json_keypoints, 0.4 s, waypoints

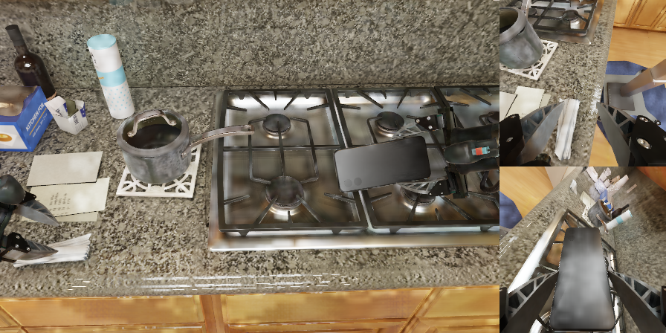R 500 -324 169, 51 63 -59, 74 2 67, 78. L 513 292 109, 6 -55 -84, -100 -5 -4, 52. Camera 92 42 657, 67 -15 -72, -21 -98 0
{"right": {"points": [438.9, -399.0, 239.9, 463.8, -324.5, 136.7, 536.7, -322.7, 202.1]}, "left": {"points": [505.7, 357.2, 209.3, 476.9, 290.0, 107.5, 549.0, 293.3, 110.6]}}

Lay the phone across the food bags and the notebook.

{"right": {"points": [427.0, -321.4, 267.9, 480.3, -244.5, 187.6, 493.1, -221.8, 237.8]}, "left": {"points": [477.2, 342.0, 230.8, 450.0, 245.6, 152.4, 534.0, 255.5, 156.7]}}
